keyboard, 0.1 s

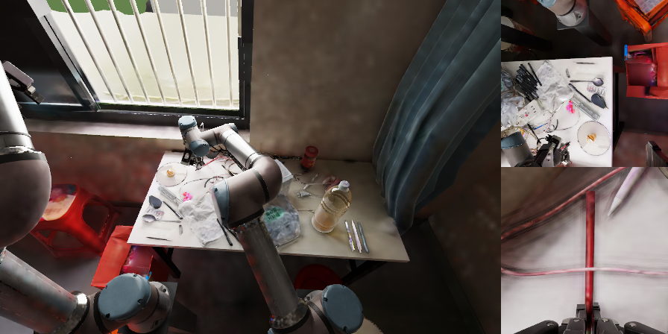R -255 922 761, 0 100 0, 65 0 -76, 8. L -590 371 510, 34 94 4, -94 34 5, 88. Camera 938, 2 77 64, 100 -3 0

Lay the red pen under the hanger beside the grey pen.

R> x8
